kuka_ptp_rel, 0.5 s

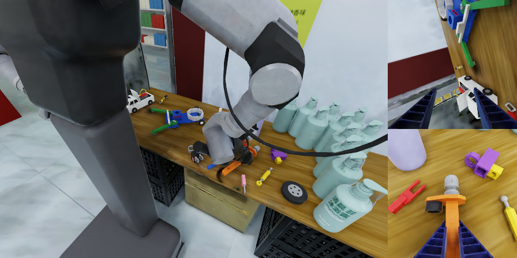R joints -25 -58 96 -85 32 60 62, 257 -438 31, 67 -34 -66, -45 -89 -1, 18. L joints 5 49 -81 -111 -83 64 77, 203 145 164, 86 -26 -44, -37 27 -89, 59. Camera -279 -440 585, 69 33 -64, 44 -90 1

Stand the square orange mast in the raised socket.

R: PTP_REL {A1 -5.31, A2 -5.72, A3 -10.23, A4 -21.31, A5 -22.83, A6 -2.64, A7 6.13}
R: GRIP(0.0)
L: GRIP(59.6)
